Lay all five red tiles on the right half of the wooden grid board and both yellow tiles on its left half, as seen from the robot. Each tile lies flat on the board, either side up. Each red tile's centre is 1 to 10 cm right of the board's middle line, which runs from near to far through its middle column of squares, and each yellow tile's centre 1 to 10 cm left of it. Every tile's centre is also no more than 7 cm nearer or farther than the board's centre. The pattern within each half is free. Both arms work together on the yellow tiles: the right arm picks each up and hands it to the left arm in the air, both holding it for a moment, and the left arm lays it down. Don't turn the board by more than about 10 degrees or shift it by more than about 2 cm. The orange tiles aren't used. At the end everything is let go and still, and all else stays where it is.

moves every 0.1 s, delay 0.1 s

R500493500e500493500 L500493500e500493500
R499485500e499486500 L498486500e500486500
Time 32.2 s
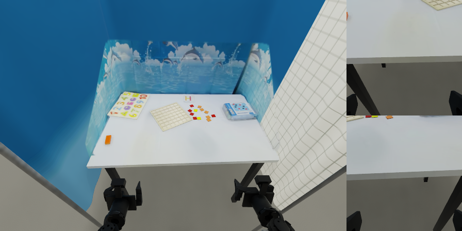C542 R575661325498540592600502501089e571644167 L452660323498540592600501502089e462644164 E500542

R499479500e499479500 L498480500e500480500
R500476500e499476500 L498477500e500477500
R500476499e499476499 L498476500e500476500
R500476499e499476499 L499477500e500476500
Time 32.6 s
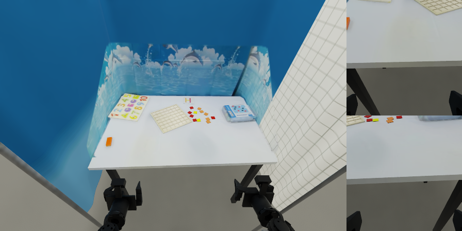C543 R574661324497540592600502502089e572645166 L451660321497540591600501503089e462644163 E500542

R500476500e499476500 L499477500e500476500
R500476500e499476500 L499477500e500476500
R500475500e500476500 L499477500e500476500
R500476500e500476500 L498477500e500476500
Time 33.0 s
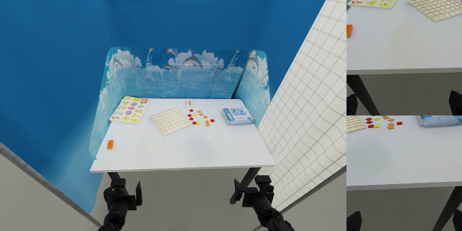C542 R576659327499540592600502500089e571642168 L453658326499540592600501501089e461642167 E500542

R500476500e499476500 L498477500e500476500
R500476500e499476500 L499477500e500476500
R500476499e499476499 L499477500e500477500
R500476500e500476500 L498477500e500477500
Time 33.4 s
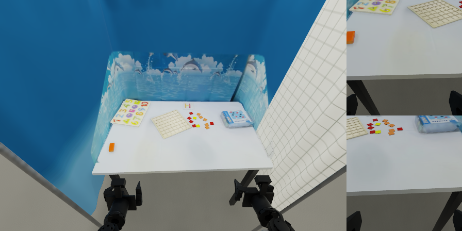C542 R575659323498540592600502501089e571643165 L453658322498540592600501501089e461642163 E500542

R499476500e499476500 L499477500e500477500
R499476500e499476500 L499477500e500476500
R500476499e499476499 L499477500e500476500
R500476500e500476500 L499477500e500476500
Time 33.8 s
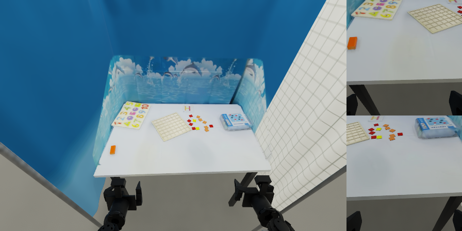C543 R573660323499540592600502501089e569644165 L451659322499540592600501501089e459644163 E500542

R500476500e500476500 L499477500e500476500
R500476500e499476500 L499477500e500476500
R500475500e499476500 L499477500e500476500
R499475500e499476500 L500476500e500476500
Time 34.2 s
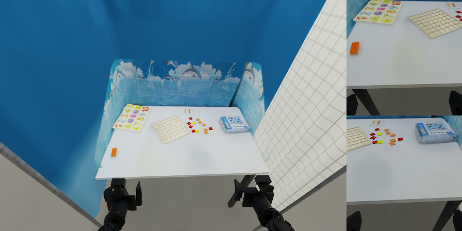C542 R574659326498540592600502501089e570643168 L451659324498540592600501501089e460643166 E500542

R500476500e500476500 L500476500e500476500
R500476499e500476499 L500476500e500477500
R500476499e499476499 L500476500e500477500
R500476500e499476500 L500476500e500476500
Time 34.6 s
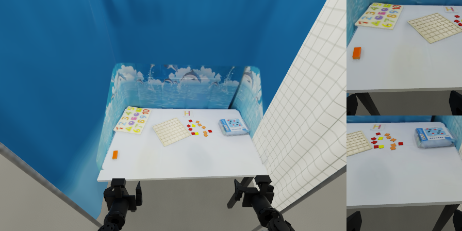C542 R571662324499540592600502500089e565646166 L449661324499540592600501500089e456646165 E500542

R500476500e499476500 L500476500e500476500
R500476500e499476500 L500476500e500476500
R500479500e499479500 L500480500e500479500
R500486500e500486500 L500487500e500486500
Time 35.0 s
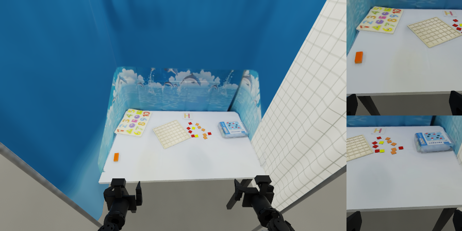C543 R575662324499540592600502501089e571646166 L453661323499540592600501501089e461646164 E500542

R500492500e500492500 L500492500e500493500
R500496500e500496500 L500496500e500497500
R500497500e500498500 L500498500e500498500
R500498500e500498500 Le500498500
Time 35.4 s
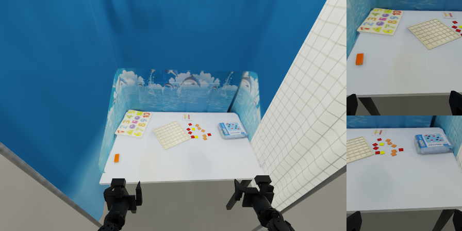C543 R578664325498540592600502501089e575648167 L456663323498540592600501502089e465648165 E500542

R500498499 L499498500
R500498500 L500498500
R500498500 L500498500
R500498500 L500498500
R500498500 L500498500
R500498500 L500498500
R500498500 L500498500
R500498500 L500498500
R500497500
R500497500 L500498500
R500498500 L500498500
L500498500
R500498500 L500498500
R500497500 L500498500
R500498500 L500498500
L500498500
R500498500 L500498500
R500498500 L500498500
R500498500 L500498500
R500498500 L500498500
R500498500 L500498500
R500498500 L500497500
R500498500 L500497500
R500498500 L500498500
R500498500 L500498500
R500497500 L499498500 B505499502
R500497500 L500498500 B510498503
R500498500 L500498500 B515497503
L500498500 B518496504
R500498500 L500498500 B520495504
R500498500 L500498500 B520495504
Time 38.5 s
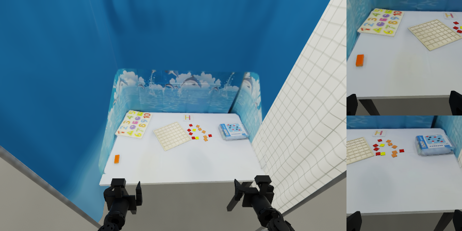C542 R573662325499540592600502500089e569646166 L451662323499540592600501501089e459646165 E500542

R500498500 L500497500 B520494504
R500498500 L500498500 B520494505
R500498500 L500498500 B520494504
R500498500 L500498500 B520494504
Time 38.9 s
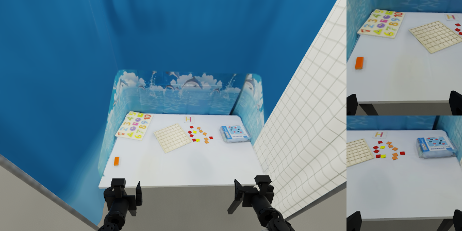C542 R575661325499540592600502500089e570645167 L453660325499540592600501500089e460645166 E500542

R500498500 L500498500 B520495504
R500497500 L500498500 B520495504
R500498500 L500498500 B520495504
R500498500 L500498500 B520495504
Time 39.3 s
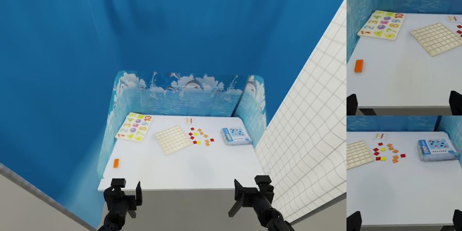C543 R572660324500540592600502499089e566644165 L450659323500540592600501500089e456644165 E500542

R500498500 L500498500 B520494505
R500497500 L500497500 B520494505
R500498500 L500498500 B520494504
L500498500 B520494504
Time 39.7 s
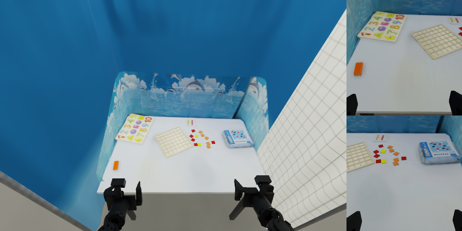C542 R573661324499540592600502501089e569644166 L450660323499540592600501501089e459644164 E500542

R500498500 L500498500 B520495504
R500497500 L500498500 B520495504
R500498500 L500498500 B520495504
R500498500 L500498500 B520494504
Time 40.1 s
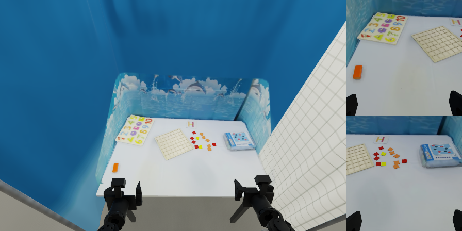C543 R577660325498540592600502501089e573643166 L454659323498540592600501501089e463643164 E500542

R500498500 L500498500 B520494504
R500498500 L500497500 B520494504
R500498500 L500498500 B520494504
R500498500 L500498500 B520495504
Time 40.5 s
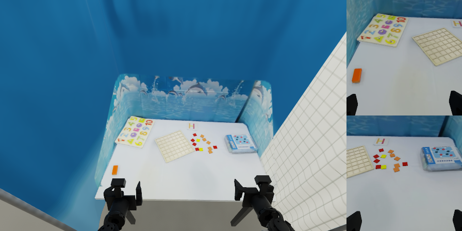C543 R572662323499540592600502500089e568645165 L450661322499540592600501501089e458645163 E500542

R500498500 L500498500 B520495504
R500498500 L500498500 B520495504
R500498500 L500497500 B520494504
R500498500 L500498500 B520494505
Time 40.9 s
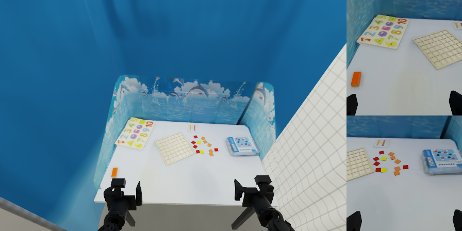C543 R576663326499540592600502501089e572647168 L453662325499540592600501501089e462646166 E500542

R500498500 L500498500 B520494504
R500498500 L500498500 B520494504
R500498500 L500498500 B520495504
R500497500 L500498500 B520495504
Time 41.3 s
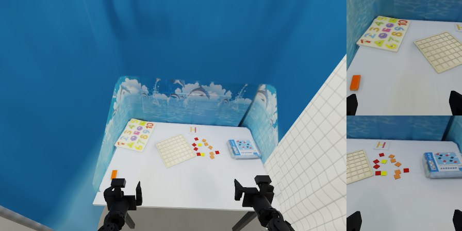C543 R575663326498540592600502501089e571647168 L452662324498540592600501502089e462647166 E500542

R500497500 L500498500 B520495504
R500498500 L500498500 B520494504
L500498500 B520494504
R500498500 L500498500 B520494505
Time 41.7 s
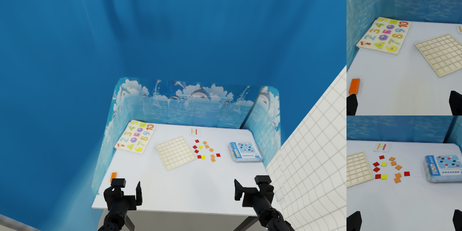C542 R577659327498540592600502501089e572643169 L454659325499540592600501501089e463643167 E500542

R500497500 L500498500 B520494505
R500498500 L500498500 B520494504
L500498500 B519495504
L500498500 B519495504
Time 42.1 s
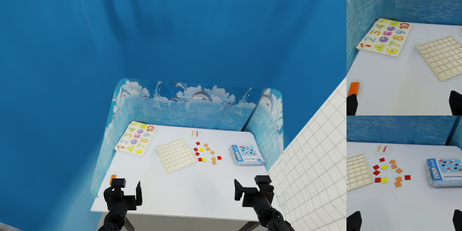C542 R578661325499540592600502500089e573645167 L455660324499540592600501501089e463644165 E500542

R500498500 L500498500 B519495504
R500498500 L500497500 B520494504
R500498500 L500498500 B520494504
R500498500 L500498500 B520494504
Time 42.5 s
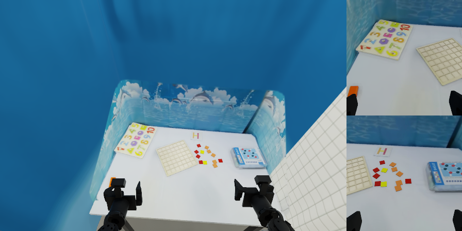C543 R574662327499540592600502501089e570646169 L452661326499540592600501501089e460646167 E500542

R500497500 L500497500 B520494504
R500497500 L500498500 B520494504
R500498500 L500498500 B520494504
L500497500 B520495504
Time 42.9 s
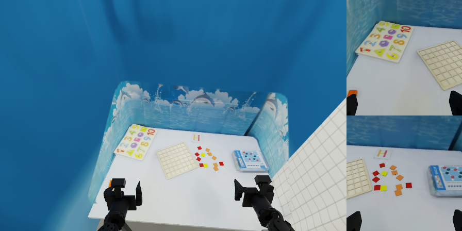C542 R574661327498540592600502501089e571645169 L451660324498540592600501502089e461645166 E500542

R500498500 L500498500 B520495504
R500497500 L500498500 B520495504
R500498500 L500498500 B520494504
L500498500 B520494504
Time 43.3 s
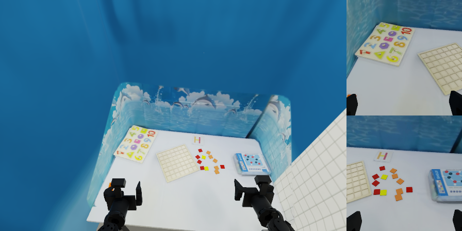C542 R575661324499540592600502500089e570645166 L452661323499540592600501501089e460645164 E500542

R500498500 L500498500 B520494504
R500498500 L500498500 B520494505
R500498500 L500498500 B520494505
R500498500 L500498500 B520494504
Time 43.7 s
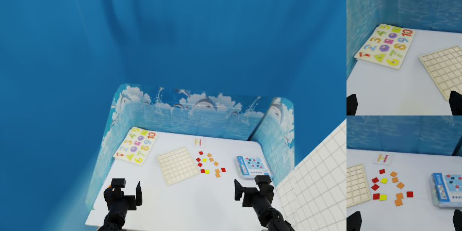C543 R572661325498540592600502501089e568645167 L449660323498540592600501501089e458645164 E500542

R500498500 L500497500 B520495504
R500498500 L500498500 B520495504
R500498500 L500498500 B520495504
R500498500 L500498500 B520494504
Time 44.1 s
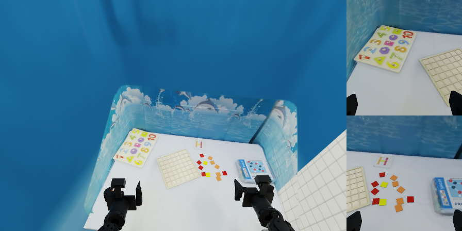C542 R574657324497540592600502502089e572641166 L452656320497540591600501503089e463640162 E500542

R500498500 L500498500 B520494504
R500498500 L500497500 B520494504
R500497500 L500498500 B519494504
R500498500 L500498500 B519494504
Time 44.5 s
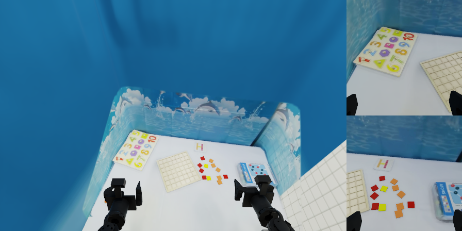C542 R575661327499540592600502501089e570645169 L452660325499540592600501501089e461645167 E500542

L500498500 B519494504
R500498500 L500498500 B520495504
R500497500 L500498500 B520495504
R500498500 L500498500 B520495505
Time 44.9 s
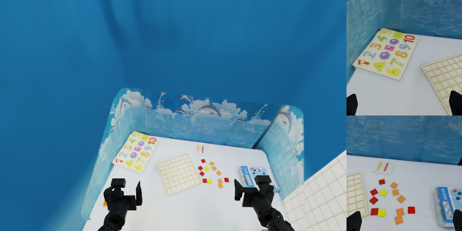C543 R573663323499540592600502500089e568646165 L450662322499540592600501501089e458646163 E500542

R500498500 L500498500 B520494504
R500498500 L500498500 B520494504
R500498500 L500498500 B520494504
R500498500 L500498500 B520494504
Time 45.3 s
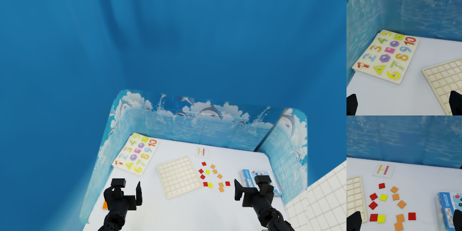C543 R569662324499540592600502500089e564646166 L446661323499540592600501501089e454645165 E500542

R500498500 L500498500 B520494504
R500498500 L500497500 B520494504
R500498500 L500498500 B520494504
R500498500 L500498500 B520495504
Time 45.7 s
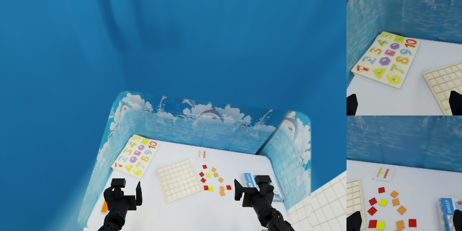C543 R569660323498540592600502501089e564644165 L446660321498540592600501501089e455644163 E500542

R500498500 L500498500 B520495505
R500497500 L500498500 B519495505
R500497500 L500498500 B519494504
R500498500 L500498500 B519494504
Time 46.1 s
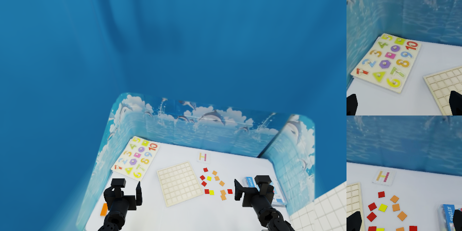C542 R575660325499540592600502500089e570644167 L452659324499540592600501501089e460643166 E500542

L500497500 B520494504
R500498500 L500498500 B520494504
R500497500 L500498500 B520494504
R500498500 L500498500 B520494504
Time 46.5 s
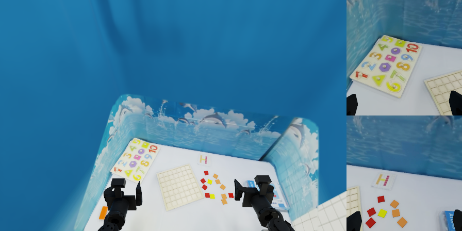C542 R572663329498540592600502501089e568647171 L450663327498540592600501501089e459647169 E500542

R500498500 L500498500 B520494504
L500498500 B520494504
L500497500 B520495504
R500498500 L500498500 B520495504
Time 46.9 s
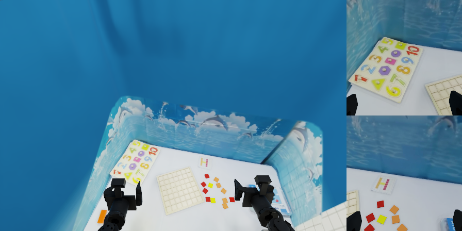C541 R575663330498540592600502501089e571647172 L452662328498540592600501501089e461647170 E500542

R500498500 L500498500 B520495504
L500498500 B520494504
R500498500 L500498500 B520494505
R500498500 L500498500 B519494504
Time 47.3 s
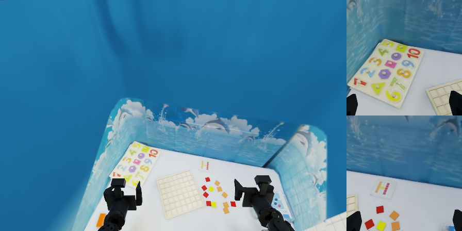C542 R570660324498540592600502501089e567644166 L448659322498540592600501502089e457644163 E500542

R500498500 L500498500 B519494504
R500498500 L500498500 B519494504
R500498500 L500498500 B520495504
R500498500 L500498500 B515496503
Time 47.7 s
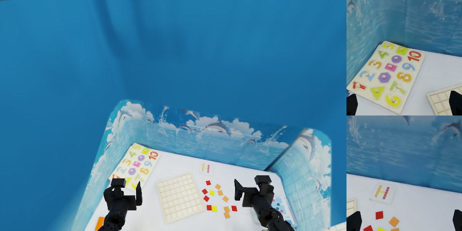C543 R574665326499540592600502501089e569649167 L451665324499540592600501501089e459649165 E500542

R500498500 L500497500 B510497502
R500498500 L500498500 B506498501
R500498500 L500498500
R500497500 L500498500
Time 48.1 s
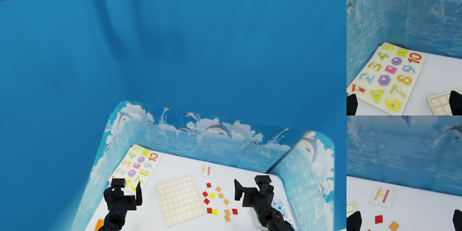C542 R574662324498540592600502501089e571646166 L451661322498540592600501502089e461645163 E500543

R500497500 L500498500
R500498500 L500498500 E500589
L500498500 E500589
L500498500 E500549
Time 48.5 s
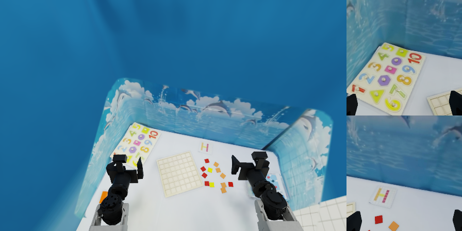C550 R572658325498540592600502501089e568642166 L449658322498540592600501502089e458642164 E500551

R500498500 L500498500 E500505
R500498500 L500498500
R500498500 L500498500
R499498501e500498501 L500498500
R497500504500497498500e500499503 L500498500
R494504507501494495500e500501507 L500498500
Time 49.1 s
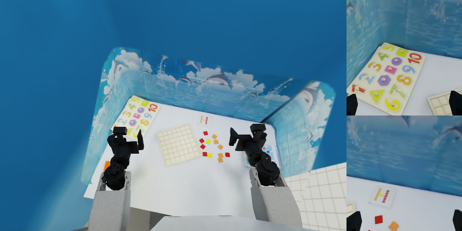C560 R572657324498540592600502502089e569641166 L450656322498540592600501502089e459640163 E500560

R491509511501491492500e500502510 L500498500
R489512514501489490500e501504514 L500498500
R486514517500486489500e501506518 L500498500
R483520517499484487500e501506521 L500498500
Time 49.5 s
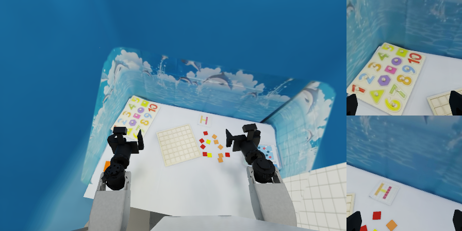C560 R568663326490541591598490516089e569642169 L450656322498540592600501502089e459640163 E500560

R481527516497482485500e501507523 L500498500
R481533514495480484500e501507525 L500498500
R481538511493478483500e502507526 L500498500
R484543507491477482500e502506528 L500498500
